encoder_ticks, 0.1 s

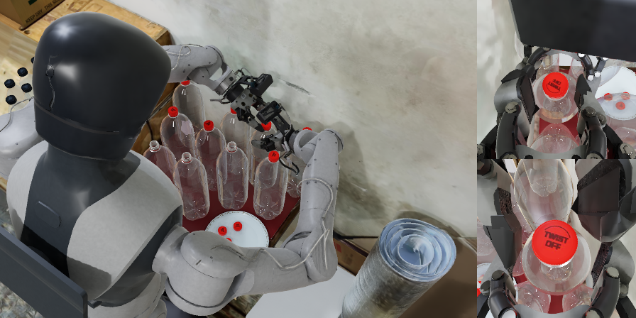R joints -33 -58 44 -70 -35 -54 38, 532 -62 273, 18 84 -52, 98 -21 1, 94. L joints -3 -74 14 -52 18 -51 0, 531 -65 328, 0 -87 -50, -100 0 0, 43. Camera -210 -459 1356, 47 31 -82, 55 -83 0
1671,1384,2548,1256,1646,1431,2478,94,2014,1204,2211,1457,2251,1470,2046,43

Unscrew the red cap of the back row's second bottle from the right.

1686,1396,2515,1259,1647,1439,2457,95,2014,1204,2211,1457,2251,1470,2046,43
